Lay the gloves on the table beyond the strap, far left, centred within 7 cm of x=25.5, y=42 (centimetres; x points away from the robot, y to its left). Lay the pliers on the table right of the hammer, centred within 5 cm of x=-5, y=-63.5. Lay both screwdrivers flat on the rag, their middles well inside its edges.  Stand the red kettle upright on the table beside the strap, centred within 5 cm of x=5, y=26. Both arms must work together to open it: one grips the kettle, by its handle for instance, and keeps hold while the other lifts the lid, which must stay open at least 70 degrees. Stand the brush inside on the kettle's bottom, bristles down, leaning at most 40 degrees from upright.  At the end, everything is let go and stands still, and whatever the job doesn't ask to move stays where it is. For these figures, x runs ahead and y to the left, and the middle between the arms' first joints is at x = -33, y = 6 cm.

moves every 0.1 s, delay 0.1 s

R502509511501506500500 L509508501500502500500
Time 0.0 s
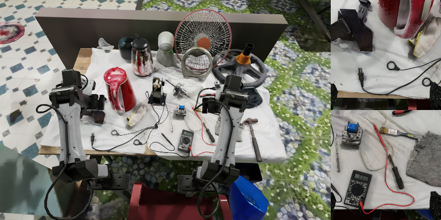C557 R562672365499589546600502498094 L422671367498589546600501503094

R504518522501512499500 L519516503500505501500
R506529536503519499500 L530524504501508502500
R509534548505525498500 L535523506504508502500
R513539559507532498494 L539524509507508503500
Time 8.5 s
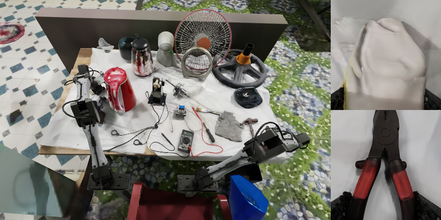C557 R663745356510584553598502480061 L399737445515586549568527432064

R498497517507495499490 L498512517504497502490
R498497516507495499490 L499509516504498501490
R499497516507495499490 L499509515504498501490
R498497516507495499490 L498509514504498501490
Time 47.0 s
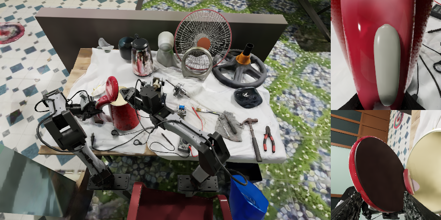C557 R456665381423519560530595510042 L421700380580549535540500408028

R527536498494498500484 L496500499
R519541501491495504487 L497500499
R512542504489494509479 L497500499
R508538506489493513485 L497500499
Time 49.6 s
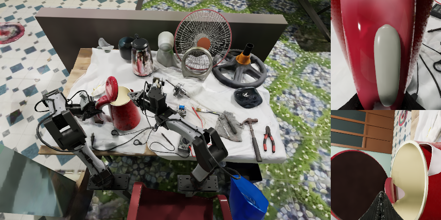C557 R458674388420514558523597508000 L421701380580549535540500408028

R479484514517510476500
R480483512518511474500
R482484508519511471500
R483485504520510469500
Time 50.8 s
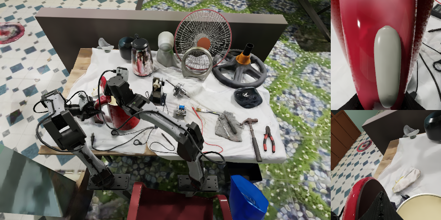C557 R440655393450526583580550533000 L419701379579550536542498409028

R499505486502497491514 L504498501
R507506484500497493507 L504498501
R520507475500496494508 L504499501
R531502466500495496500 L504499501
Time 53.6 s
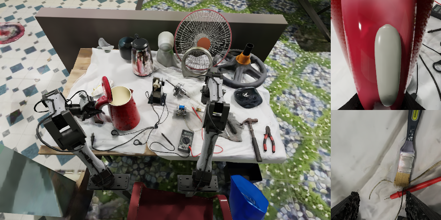C557 R571728413504599514484515402048 L420701379580549535541499409028

R492499468485503503500
R491497474487501502500
R492496477489500501500
R493497479490500501500
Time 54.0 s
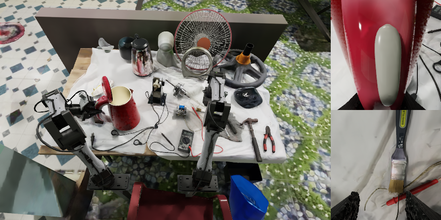C557 R572729411501600508479509403048 L421701379580549535541499409028

R493501479490500501500
R494501481491499500500
R497501485492499500500
R499501488494500500500
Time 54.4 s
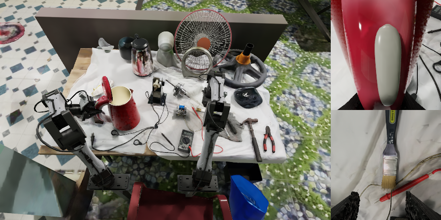C557 R570728408500600504480504402048 L421701379580549535541499409028

R501501492496500500500
R502503494
R502502497
R502502499
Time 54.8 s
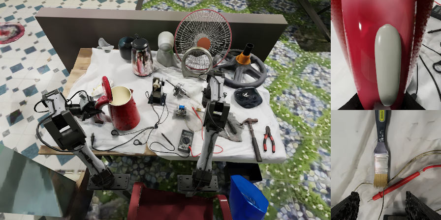C557 R570728406500600500480500402048 L421701379580549535541499409028

R502502500
R502502500
R503501500
hold
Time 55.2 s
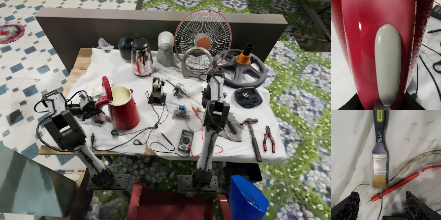C557 R570728406500600499480499402048 L421701379580549535541499409028

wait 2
R500507503
R500513506501501499500
R500524508501501499508
R501533511501502500508
R501537511501502500505
R501536511503502500500
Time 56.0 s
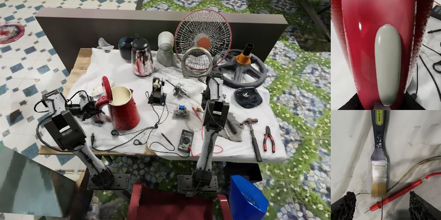C557 R570733406500600497480498402055 L421701379580549535541499409028

R500530508504502500500
R500525507504502499500
R500518509505502499500
R500513509505501500500
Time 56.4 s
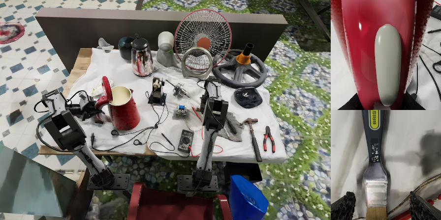C557 R570744405500600496479496402056 L421701379580549535541499409028

R499508508504501500500
R499505507504501500500
R499503506503501500500
R499502505
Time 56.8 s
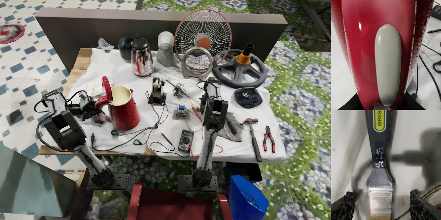C557 R570746406501600497478498402056 L421701379580549535541499409028

R499501505
R499501505
R499501504
R499501503
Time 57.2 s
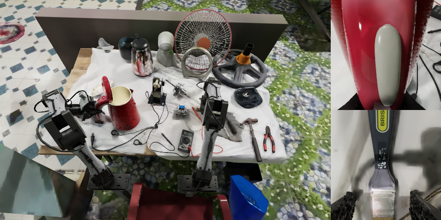C557 R571747407501600499478499403056 L421701379580549535541499409028

R498501501
hold
hold
hold
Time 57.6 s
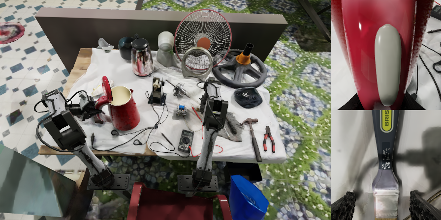C557 R571747407501600500477500403056 L421701379580549535541499409028

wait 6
R498500499500499500460 L499500500500500501536
R499500499500499500460 L499500500500500501536
R499500498499500500464 L499500500501500501529
R501500498499500501479 L499500500503502502500
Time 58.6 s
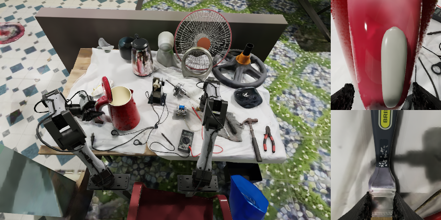C557 R570747408501600500478500403022 L421700379580549535543495410061

R501500498499500501479 L499500500504502502500
R501500498499500501479 L499500500504502502500
R501500498 L499500500504502502500
R498493499500500504490 L494499497502500503500
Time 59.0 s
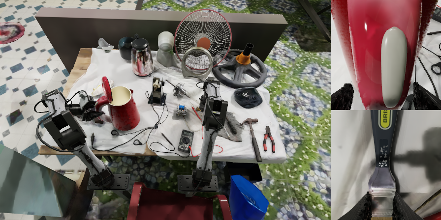C557 R570747408501600500478501403022 L421700379580549535543495410062

R495486499501500509490 L489498494501499504500
R489473499502500514490 L483497490499497505500
R483461501503499518490 L476496486498495507500
R483444500505499517490 L472493483497494508500
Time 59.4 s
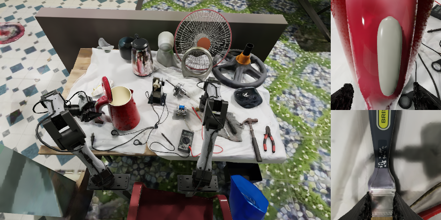C557 R568746407495600499477498403022 L418701378579550536543497410062

R485433498506499515490 L473489482497494509500
R485427492509494511490 L480485479496493509500
R485420489513489508490 L488481476495491508500
R480422487522480505490 L500476472494489506500
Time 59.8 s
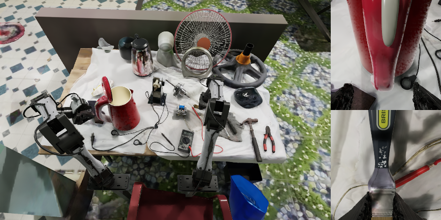C557 R563735406480598501479496402022 L410699374571557542550501413062

R474431484527472504490 L509476469492487503500
R469445485532465503490 L515478469491485502500
R467451497538461502490 L516479470491483501500
R464454503542458500490 L518480474491482501500
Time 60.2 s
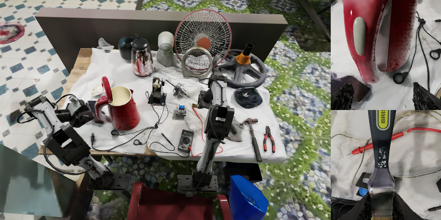C557 R556720396474596511502512401022 L413690365562562548559504419062

R464452507546457499490 L518481478492482501500
R465451510548457498490 L521482485493483500496
R465451511549458497490 L524483492493485500500
R465452513551458496490 L527484499494486499493
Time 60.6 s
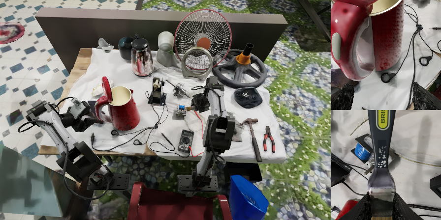C557 R545714392465590527539540417022 L421682357552566554570502429060

R464453511551458495490 L528484505496487500495
R464452512553459494490 L526484510498486501492
R464450512554460494490 L524482513499485502494
R463450513556461493490 L522480516500484502493
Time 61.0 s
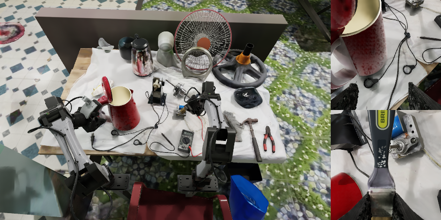C557 R534710389454579540565561455022 L435676353550569552574497433051

R463450513557462493490 L521479519501482502495
R463451513558463492490 L520476522502481502493
R463450513560463492490 L520472525504480503495
R463449513561464492490 L520467532505480502494
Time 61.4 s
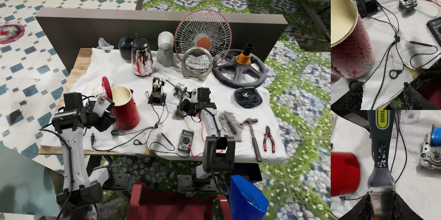C557 R523707388443566548577564504022 L448673351546574549578493438043

R462447512562465492490 L522462538507480502500
R462447511564466493490 L525461547506480500500
R462447510565467493490 L529463553505481499500
R463448510566469494490 L533466560504481498500
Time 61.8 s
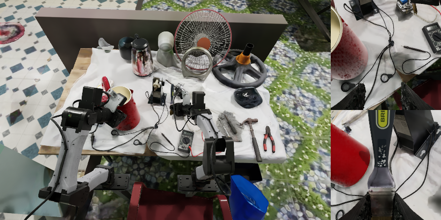C557 R513705388431551551572546552022 L460667353540578548582494442038

R462450510567470494490 L537468562503483497500
R463454509566472494490 L537469558503484496500
R463460508564473494490 L535467552503486495500
R468462506558476496490 L530473543502488495500
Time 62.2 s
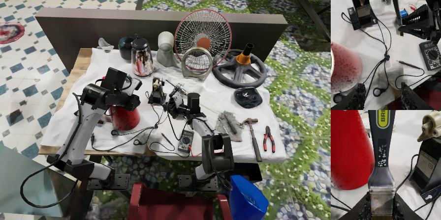C557 R502701389420534549554508584022 L474662367536581546586490449038

R473461505554478497490 L527478538501489496500
R482462503542485499490 L516486527502491497500
R489464502532490501490 L508489520504492498500
R493466502524494502490 L501492514505493499500
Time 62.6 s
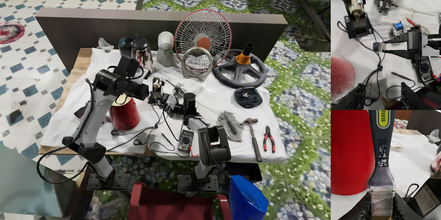C557 R495700390413523543538476589022 L483658374536582544588486454038

R495470502519496502490 L502489516507494499500
R496473502515497502490 L503488517508495498500
R496475502514497502490 L504487518508496498500
R496476502512497502490 L504488517508497498500
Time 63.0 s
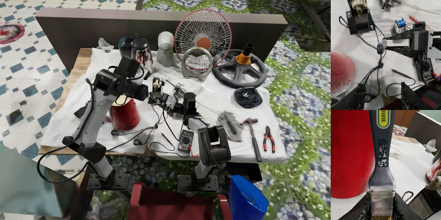C557 R494697390412520543535469588022 L482658374534583544589487457038

R497478502510498502490 L505490516507498498500
R498482503508499502490 L505493513506499498500
R499485503506500502490 L505494510505500498500
R500489502504500501490 L504495507503500498500
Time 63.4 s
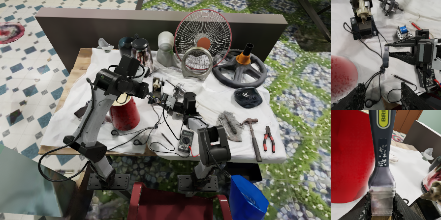C557 R494694390411517542534463587022 L482656376533581548590488459038

R500493501 L503498503
R501496501 L502499501
R501499500
hold
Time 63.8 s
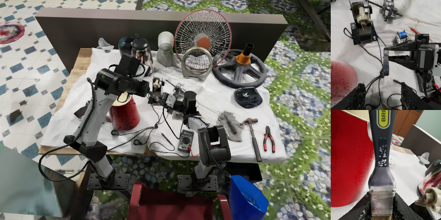C557 R493692391410514542534460585022 L483655378534579550590488459038

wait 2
L502506501
L504511504
L507518507
L508524508
R501502500 L508522508
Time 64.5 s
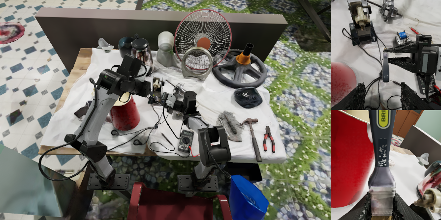C557 R493691391410514542534459585022 L485659380534580549590487459038

R501502500 L506517507
R501502500 L504509505503500499500
L502506503504500499500
L499500500504499499463
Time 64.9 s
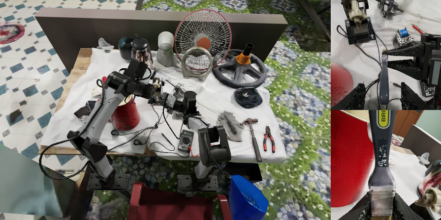C557 R493691390410514542534460585022 L488666383534581548590487458038

L497497497503499499463
L496494496503499499486
L496493496503499499493
L496493496503499499493
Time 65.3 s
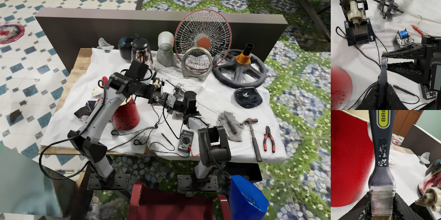C557 R493691390410514542534460585022 L488668383534581548590487458009

L496494496503499499493
R500501500500500500530 L496494496
R500502500499501500530 L496495497
R500502500498501500523 L497496498
